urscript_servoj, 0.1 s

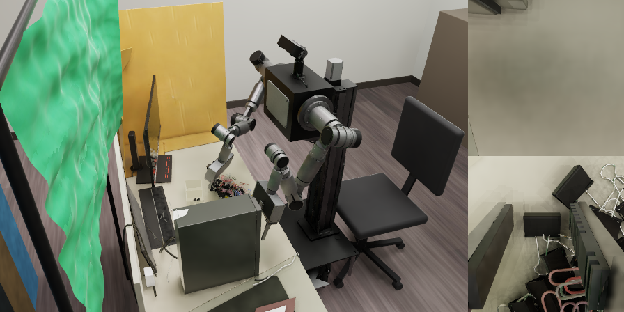R joints 142 -125 -114 -48 -21 107 85, 388 -40 32, 22 -27 -94, -76 -65 1, 27. L joints -107 -100 102 -141 18 143 1, 335 401 129, 27 1 -96, 2 -100 -1, 92. Camera 822 1475 1274, -28 -78 -56, -94 34 0
servoj([2.4796, -2.1763, -1.9874, -0.8303, -0.3709, 1.8649, 1.4762]) # right
rq_move(180) # right
servoj([-1.8620, -1.7440, 1.7729, -2.4663, 0.3078, 2.5039, 0.0229]) # left
rq_move(0) # left

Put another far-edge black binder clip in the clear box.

servoj([2.4707, -2.1739, -1.9928, -0.8156, -0.3699, 1.8390, 1.4843]) # right
rq_move(183) # right
